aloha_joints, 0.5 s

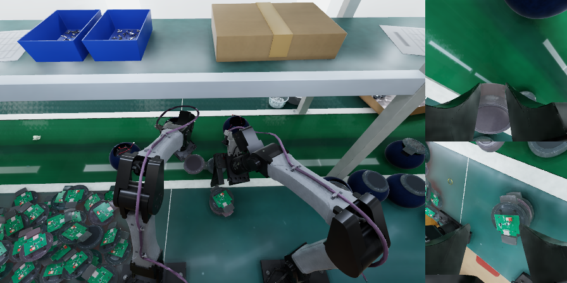R joints 28 85 66 -39 -22 21, 263 -2 147, 25 56 -79, 30 -82 -49, 80. L joints -13 112 86 -39 -15 -56, 439 144 74, 44 17 -88, 67 -71 20, 39. Camera -83 44 799, 63 -2 -77, -3 -100 0
[-0.235, 1.956, 1.495, -0.689, -0.269, -0.974, 0.44, 0.491, 1.484, 1.154, -0.687, -0.387, 0.366, 0.92]

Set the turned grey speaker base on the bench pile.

[-0.091, 1.629, 1.146, -0.420, 0.155, -0.999, 0.27, 0.338, 1.573, 1.168, -0.529, -0.812, 0.601, 0.93]
